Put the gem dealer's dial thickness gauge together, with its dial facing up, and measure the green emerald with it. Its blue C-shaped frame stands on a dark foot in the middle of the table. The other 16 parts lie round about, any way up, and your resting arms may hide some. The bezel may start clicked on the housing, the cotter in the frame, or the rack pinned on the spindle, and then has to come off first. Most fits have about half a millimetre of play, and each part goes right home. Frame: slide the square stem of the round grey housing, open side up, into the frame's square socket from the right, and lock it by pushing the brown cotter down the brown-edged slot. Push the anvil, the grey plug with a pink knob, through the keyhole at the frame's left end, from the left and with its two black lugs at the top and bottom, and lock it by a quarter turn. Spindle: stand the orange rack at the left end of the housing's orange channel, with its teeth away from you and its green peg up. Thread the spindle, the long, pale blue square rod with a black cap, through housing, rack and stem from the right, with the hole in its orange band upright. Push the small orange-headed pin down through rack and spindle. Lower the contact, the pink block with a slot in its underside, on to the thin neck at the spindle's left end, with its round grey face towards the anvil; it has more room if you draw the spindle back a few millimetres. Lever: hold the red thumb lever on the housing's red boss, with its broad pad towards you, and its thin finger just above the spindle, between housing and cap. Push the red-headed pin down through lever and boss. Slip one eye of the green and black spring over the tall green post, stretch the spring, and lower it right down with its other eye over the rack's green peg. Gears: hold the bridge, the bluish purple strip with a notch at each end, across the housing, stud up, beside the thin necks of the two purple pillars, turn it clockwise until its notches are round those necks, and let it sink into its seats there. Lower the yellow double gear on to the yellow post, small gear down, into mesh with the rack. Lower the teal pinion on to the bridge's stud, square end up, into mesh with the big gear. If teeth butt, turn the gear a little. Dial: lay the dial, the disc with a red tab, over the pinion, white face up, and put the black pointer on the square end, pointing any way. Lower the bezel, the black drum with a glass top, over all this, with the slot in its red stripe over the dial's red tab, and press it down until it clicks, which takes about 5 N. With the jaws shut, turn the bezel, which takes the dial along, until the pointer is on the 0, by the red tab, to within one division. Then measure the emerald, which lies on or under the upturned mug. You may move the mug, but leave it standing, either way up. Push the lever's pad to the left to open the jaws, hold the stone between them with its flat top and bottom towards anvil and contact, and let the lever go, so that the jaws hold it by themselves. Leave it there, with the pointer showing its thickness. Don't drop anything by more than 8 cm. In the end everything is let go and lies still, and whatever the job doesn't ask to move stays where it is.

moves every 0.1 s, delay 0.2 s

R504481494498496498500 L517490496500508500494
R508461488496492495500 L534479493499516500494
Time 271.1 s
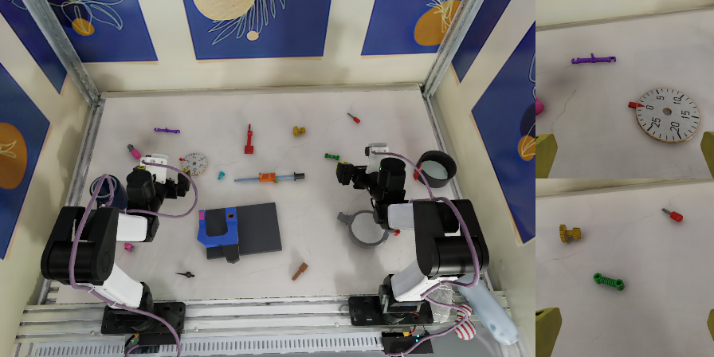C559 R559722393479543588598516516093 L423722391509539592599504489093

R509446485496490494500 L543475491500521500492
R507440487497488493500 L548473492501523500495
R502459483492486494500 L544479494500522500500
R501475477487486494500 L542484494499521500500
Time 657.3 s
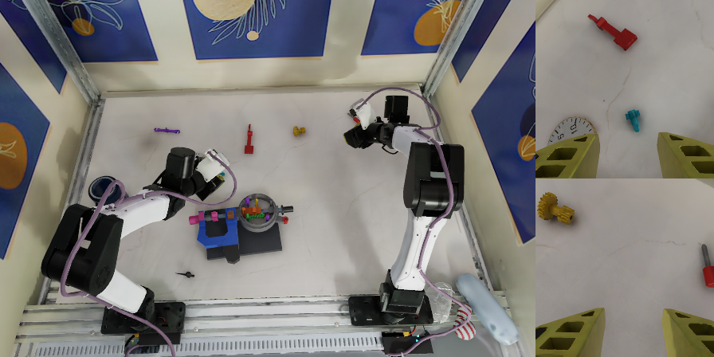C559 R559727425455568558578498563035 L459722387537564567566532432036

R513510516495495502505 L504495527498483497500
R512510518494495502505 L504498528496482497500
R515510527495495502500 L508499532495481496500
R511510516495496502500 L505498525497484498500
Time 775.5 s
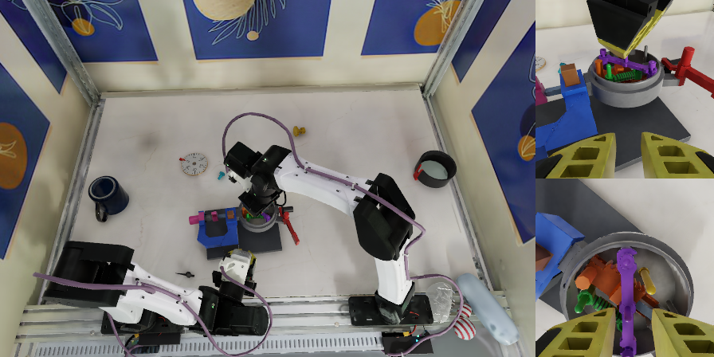C559 R488718356486598514570500571022 L481717326525525594596500474015

R497487499
R497487499
R497489500
R498492500
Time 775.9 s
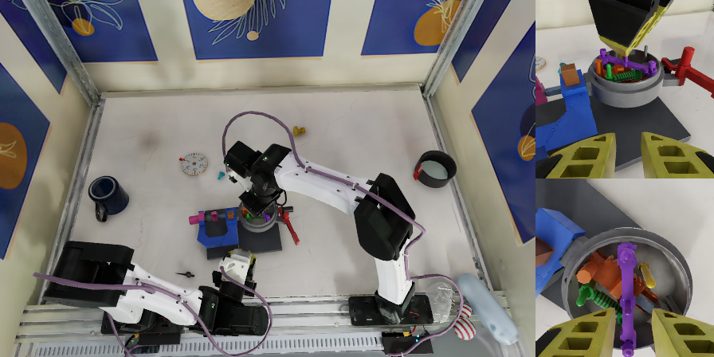C559 R488718355486598513570500571022 L481717326525525594596500474015

R499495500
R499498500
hold
hold
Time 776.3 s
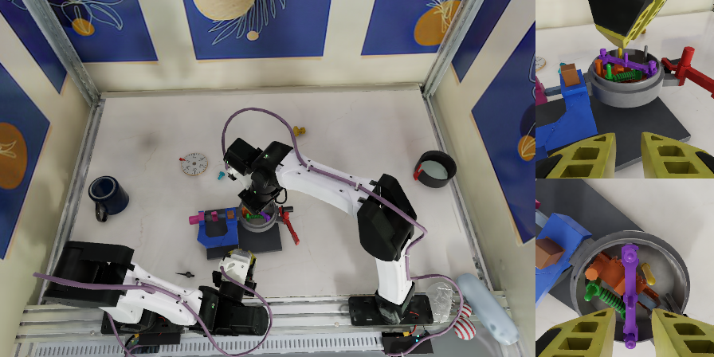C559 R488715355485598513570502572022 L481717326525525594596500474015

hold
R505492502501496504500
R510484504503493508500
R513486504504490511500 L499490510499502501500
R517496506504488512500 L497479521499505501500
R512506508504487512500 L496471529499507501500
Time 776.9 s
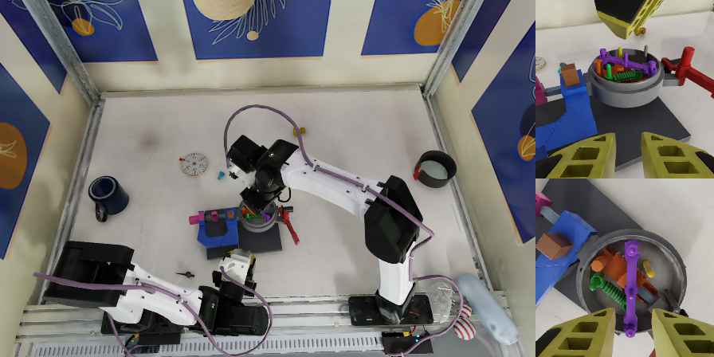C559 R489711354480597513567504574022 L481717326526525593596501473015

R507512509504486512500 L500472535500510502510
R504511509505486513500 L508477535500514504510
R504507509507485514500 L511481536500517506506
R504504509507485515500 L516483536501519505500
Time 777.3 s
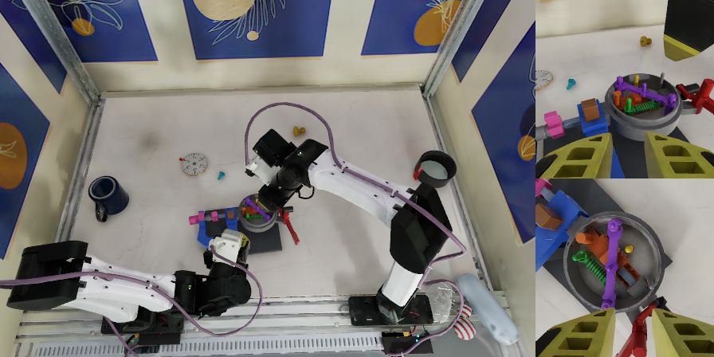C559 R496710355469594513560509580022 L476709336526526593596500473022

R503503510508485516500 L519484537501521503500
R503504510507485516500 L521486536501522502500
R504506509507485516500 L525485537501523501507
R504506508507485516500 L530483537502524499507
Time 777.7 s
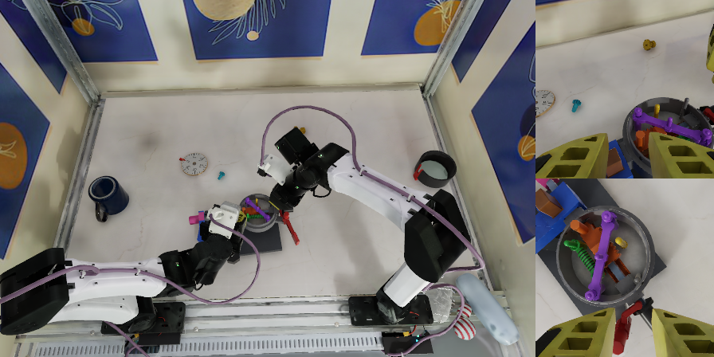C559 R501711357457589512550512586022 L474707350531530590594506466024

R504505507507484516500 L533479539503525497500
R504504507508484516496 L534477540504525496507
R504504506508484516500 L534477541505524496507
R505505505508484516500 L534478541506524496500
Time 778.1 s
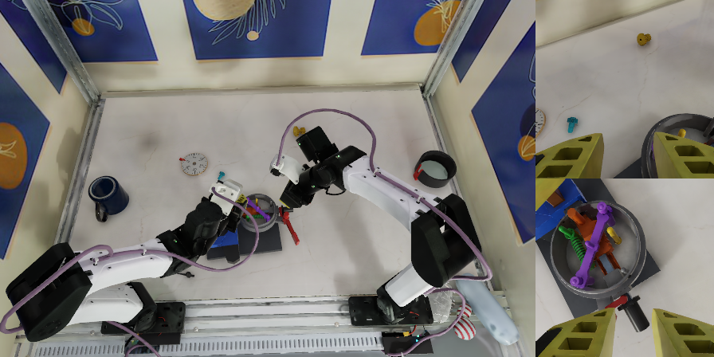C559 R505712359446584510540515590022 L475709362539537585589509455031

R505505504508484516500 L533480541506523496500
R505505503508484517500 L532482541507522496500
R506506502507484517500 L531483542507522496500
R507508502506483517500 L531486541507521496507
